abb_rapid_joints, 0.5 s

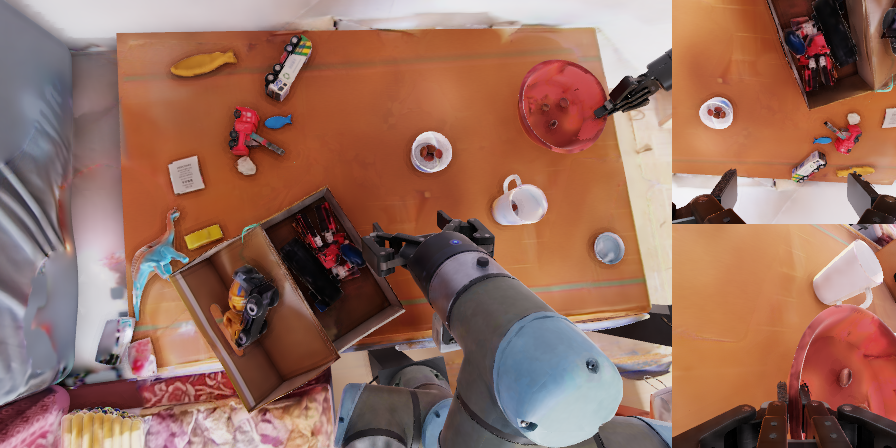R joints 82 -60 90 -94 -55 -8, 575 -172 105, -28 63 -73, 22 78 58, 11. L joints 72 -126 111 -103 -82 -14, 374 446 430, 48 0 -88, 2 100 1, 88. Camera 335 601 964, 10 -11 -99, -19 -98 9
T_ROB_R: MoveAbsJ [82.4,-60.4,90.2,-94.0,-55.0,-8.0], vmax, fine, tool0;
T_ROB_R: g_MoveTo 11.0;
T_ROB_L: MoveAbsJ [71.9,-126.5,111.0,-102.6,-81.5,-14.0], vmax, fine, tool0;
T_ROB_L: g_MoveTo 87.6;

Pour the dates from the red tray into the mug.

T_ROB_R: MoveAbsJ [100.3,-60.7,78.1,-92.3,-61.2,-16.7], vmax, fine, tool0;
T_ROB_R: g_MoveTo 0.3;
